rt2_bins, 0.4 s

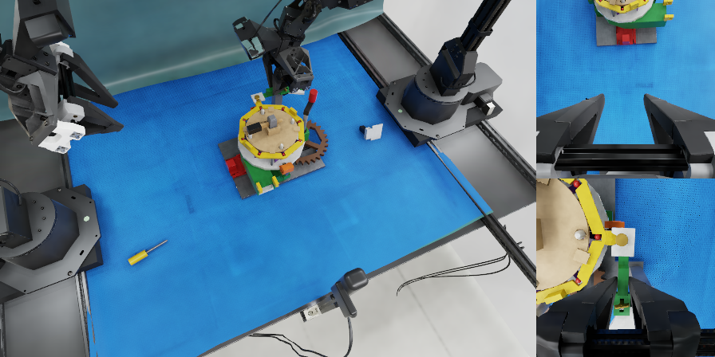R 118 -80 135, 4 27 -96, 100 4 6, 9. L 14 225 299, 3 -58 -82, -100 1 -5, 37. Camera -331 135 646, 42 -20 -89, -39 -92 2

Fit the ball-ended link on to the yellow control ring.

0 127 128 128 127 128 141 255 128 128 128 128 128 128 106
